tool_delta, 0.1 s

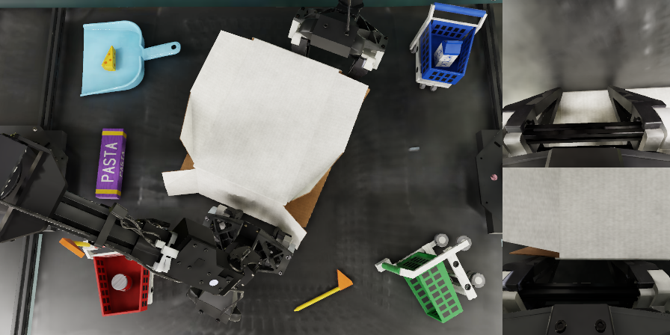R 106 703 335, -20 86 -47, -92 1 40, 64. L -11 788 88, 19 89 41, -90 0 43, 63. Camera 802, -3 97 24, 100 3 0

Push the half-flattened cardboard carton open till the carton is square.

R508502499499501500499 L500500500500500500499
